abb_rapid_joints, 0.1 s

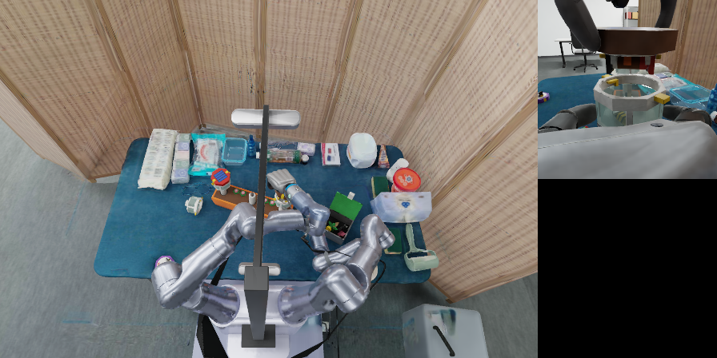R joints 49 -91 3 -113 -41 91 18, 406 -99 193, 33 94 -4, 94 -33 1, 69, tips -15 87 132, -22 147 134, -28 82 85, -45 82 78, -63 85 72. L joints -143 -96 -14 -43 -88 90 76, 411 -86 271, 13 -22 -97, 90 44 2, 73, tips -1 78 136, 12 145 149, 16 84 79, 34 89 74, 51 88 66. Camera -188 -7 1331, 52 -1 -85, 2 -100 3
T_ROB_R: MoveAbsJ [48.6,-91.3,2.6,-113.3,-40.7,91.0,18.5], vmax, fine, tool0;
T_ROB_R: g_MoveTo 68.7;
T_ROB_R: Set_thumb [-15.4,86.7,132.0];
T_ROB_R: Set_index [-22.5,146.9,134.4];
T_ROB_R: Set_middle [-28.2,81.5,85.4];
T_ROB_R: Set_ring [-45.0,82.3,77.6];
T_ROB_R: Set_little [-63.1,85.0,72.5];
T_ROB_L: MoveAbsJ [-142.8,-96.1,-13.9,-43.4,-87.6,90.3,76.1], vmax, fine, tool0;
T_ROB_L: g_MoveTo 73.0;
T_ROB_L: Set_thumb [-1.4,78.4,136.1];
T_ROB_L: Set_index [11.9,144.5,149.1];
T_ROB_L: Set_middle [16.2,84.1,79.1];
T_ROB_L: Set_ring [34.1,89.4,73.5];
T_ROB_L: Set_little [51.4,87.6,66.4];

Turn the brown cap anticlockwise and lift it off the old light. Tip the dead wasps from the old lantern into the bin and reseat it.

T_ROB_R: MoveAbsJ [48.5,-89.4,2.4,-115.4,-41.0,91.5,17.6], vmax, fine, tool0;
T_ROB_R: g_MoveTo 23.3;
T_ROB_R: Set_thumb [-15.4,86.6,132.1];
T_ROB_R: Set_index [-22.4,147.5,134.4];
T_ROB_R: Set_middle [-28.2,81.6,85.3];
T_ROB_L: MoveAbsJ [-141.4,-92.5,-14.0,-50.2,-87.1,88.4,70.7], vmax, fine, tool0;
T_ROB_L: g_MoveTo 26.9;
T_ROB_L: Set_thumb [-1.2,77.6,136.7];
T_ROB_L: Set_index [11.8,145.0,149.1];
